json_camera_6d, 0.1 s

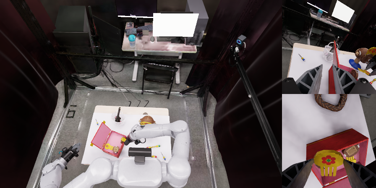R -119 405 1341, -41 52 75, -56 50 -66, 49. L -470 390 1214, 47 -53 71, 85 6 -52, 17. Camera 1518, -1 -54 -84
{"right": {"position": [-0.119, 0.405, 1.341], "rotation": [0.717, 0.691, -0.085, -0.560, 0.500, -0.661], "gripper": 0.049}, "left": {"position": [-0.470, 0.390, 1.214], "rotation": [-0.231, -0.849, -0.475, 0.852, 0.059, -0.520], "gripper": 0.017}}

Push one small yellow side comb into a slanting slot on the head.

{"right": {"position": [-0.108, 0.405, 1.335], "rotation": [0.690, 0.715, -0.114, -0.582, 0.454, -0.675], "gripper": 0.006}, "left": {"position": [-0.470, 0.390, 1.214], "rotation": [-0.231, -0.849, -0.475, 0.852, 0.059, -0.520], "gripper": 0.017}}
